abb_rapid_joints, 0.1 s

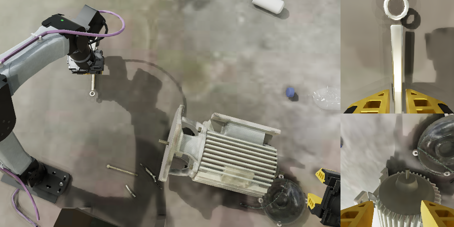R joints -32 82 77 -78 -21 52, 252 -398 190, 29 24 -93, -94 -9 -32, 44. L joints -6 114 80 -58 0 -28, 353 273 31, -4 0 -100, 37 -93 -2, 12. Camera 176 -56 861, 16 6 -98, 37 -93 0
T_ROB_R: MoveAbsJ [-32.1,82.0,77.0,-77.9,-20.7,51.6], vmax, fine, tool0;
T_ROB_R: g_MoveTo 43.9;
T_ROB_L: MoveAbsJ [-6.0,114.3,80.0,-57.9,0.1,-27.9], vmax, fine, tool0;
T_ROB_L: g_MoveTo 11.8;

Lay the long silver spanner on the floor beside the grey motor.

T_ROB_R: g_MoveTo 45.0;
T_ROB_L: MoveAbsJ [-5.8,111.6,81.8,-60.6,0.2,-28.1], vmax, fine, tool0;
T_ROB_L: g_MoveTo 0.0;
